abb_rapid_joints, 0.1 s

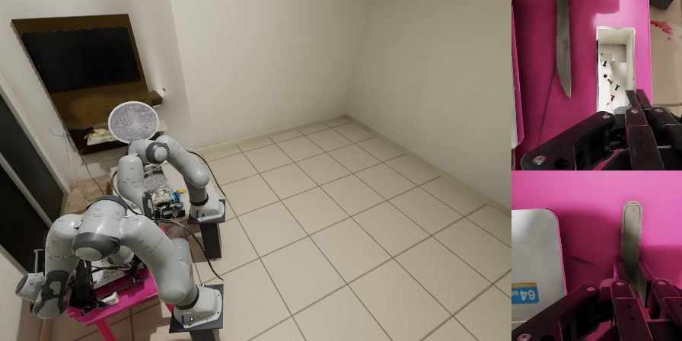R joints 32 28 25 -128 -23 151 53, 275 157 16, -1 -1 -100, -40 92 0, 13. L joints 4 17 -4 -134 -10 124 -11, 400 279 51, -42 -16 -89, -34 94 0, 2. Camera -271 858 1240, -6 -79 -62, -100 8 0
T_ROB_R: MoveAbsJ [32.1,28.2,25.1,-127.8,-23.2,150.6,52.9], vmax, fine, tool0;
T_ROB_R: g_MoveTo 13.2;
T_ROB_L: MoveAbsJ [4.0,16.6,-3.6,-133.5,-9.7,124.2,-10.9], vmax, fine, tool0;
T_ROB_L: g_MoveTo 2.4;

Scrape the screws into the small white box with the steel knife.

T_ROB_R: MoveAbsJ [32.5,28.6,24.7,-127.5,-23.7,150.9,53.4], vmax, fine, tool0;
T_ROB_R: g_MoveTo 0.0;
T_ROB_L: MoveAbsJ [3.9,17.4,-3.4,-133.3,-9.3,124.4,-11.3], vmax, fine, tool0;
T_ROB_L: g_MoveTo 0.1;
